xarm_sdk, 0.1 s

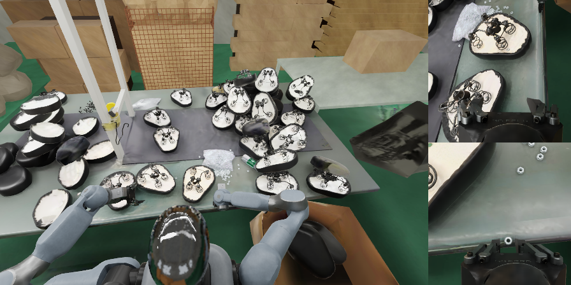R 478 -141 17, 32 0 -95, -1 -100 -1, 25. L 454 294 235, 49 -40 -77, -87 -19 -46, 76. Camera -128 -61 1224, 70 -4 -71, -3 -100 2
right.set_servo_cartesian([477.8, -140.8, 16.6, -179.7, -18.4, -0.4])
right.set_gripper_position(204)
left.set_servo_cartesian([453.9, 293.9, 234.7, -149.3, -26.3, -92.7])
left.set_gripper_position(623)

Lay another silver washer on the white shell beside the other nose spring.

right.set_servo_cartesian([477.5, -142.4, 11.3, -179.9, -18.3, -0.6])
right.set_gripper_position(206)
left.set_servo_cartesian([453.8, 293.9, 234.5, -149.3, -26.3, -92.8])
left.set_gripper_position(618)
